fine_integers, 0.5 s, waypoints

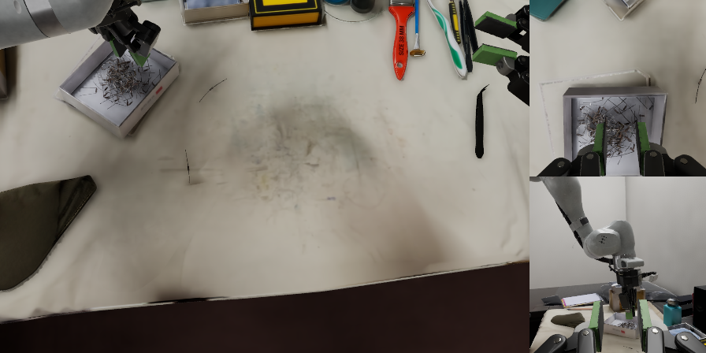R 410 -260 247, 16 95 27, 99 -17 0, 35. L 513 162 62, 6 -15 -99, -50 -86 10, 30. Camera -10 -3 841, 39 -2 -92, 0 -100 2
41000,-25993,24661,-11066,-9345,-14652,3531,51314,16246,6187,29064,-7788,1512,2956

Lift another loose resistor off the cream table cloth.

40985,-26008,24653,-11066,-9358,-14635,3499,49093,5794,4702,27094,-11270,6069,4398
